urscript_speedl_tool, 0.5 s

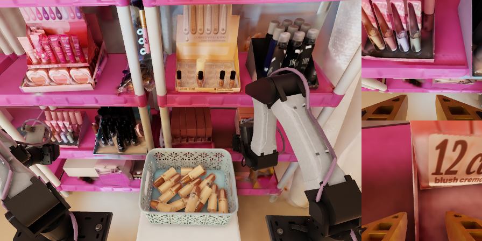R 233 708 581, 7 56 83, 99 2 -10, 37. L -493 635 487, 2 65 76, 100 0 -3, 26. Camera 740, -2 71 70, 100 3 0

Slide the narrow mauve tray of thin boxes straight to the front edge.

speedl(in_tool([0.041, -0.006, -0.069, 0.02, -0.05, 0.01]), a=5) # right
rq_move(153) # right
speedl(in_tool([0.000, 0.000, 0.000, 0.00, 0.00, 0.00]), a=5) # left
rq_move(186) # left
